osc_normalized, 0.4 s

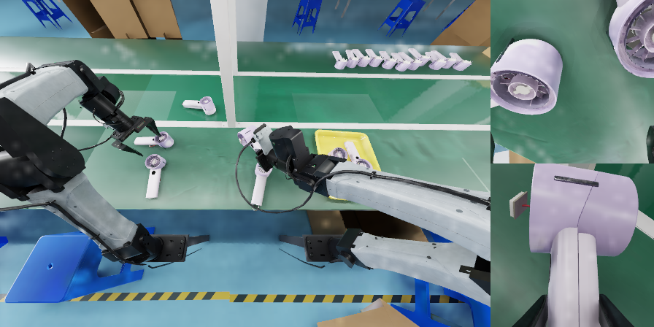R 325 -50 120, 68 38 -62, 61 -77 20, 30. L 352 377 105, -13 -29 -95, 90 -43 1, 97. Camera 52 12 550, 44 -1 -90, 0 -100 2

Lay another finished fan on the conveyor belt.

[0.313, -0.180, -0.035, 0.002, -0.005, 0.029, 1.00, 0.000, 0.000, 0.000, 0.000, 0.000, 0.000, -1.00]
